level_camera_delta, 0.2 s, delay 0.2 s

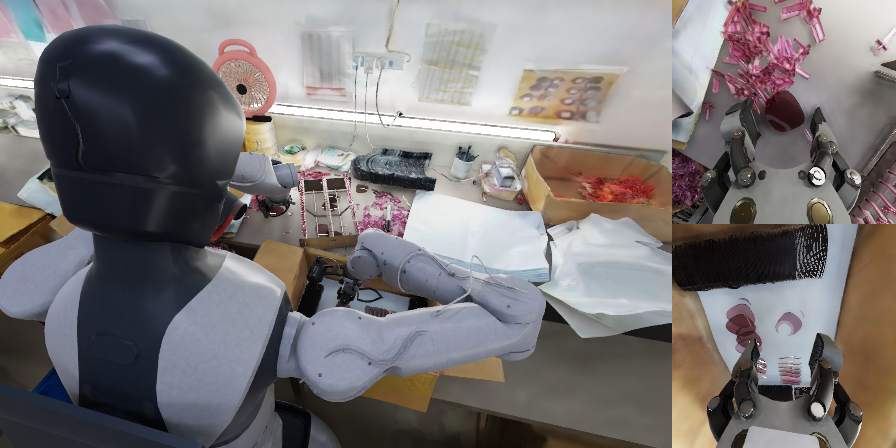R 22 812 489, -27 96 7, 31 2 95, 73. L -222 777 838, -23 88 41, 91 4 42, 73. Camera 935, 0 71 70, 100 0 0

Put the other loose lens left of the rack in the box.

R502437506502514500501 L500505501501500500497
